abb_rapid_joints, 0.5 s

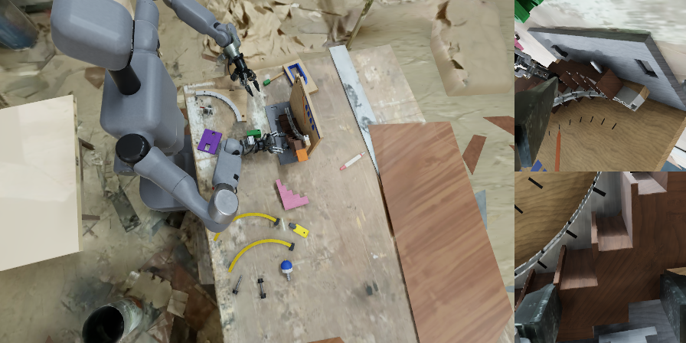R joints -157 -49 85 115 83 32 65, 578 -86 62, 95 17 -25, 16 -98 -9, 59. L joints -21 -3 75 -116 79 -24 -19, 433 183 76, 44 -74 -52, 47 68 -56, 80. Camera 379 -507 1088, 3 26 -96, 100 -8 1
T_ROB_R: MoveAbsJ [-157.0,-48.6,84.9,114.7,83.0,32.3,64.8], vmax, fine, tool0;
T_ROB_R: g_MoveTo 59.5;
T_ROB_L: MoveAbsJ [-20.7,-3.0,74.6,-115.6,79.1,-23.9,-18.9], vmax, fine, tool0;
T_ROB_L: g_MoveTo 79.5;

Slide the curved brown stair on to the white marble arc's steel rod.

T_ROB_R: MoveAbsJ [-158.6,-47.3,85.4,113.7,84.5,35.6,60.6], vmax, fine, tool0;
T_ROB_R: g_MoveTo 18.7;
T_ROB_L: g_MoveTo 80.0;
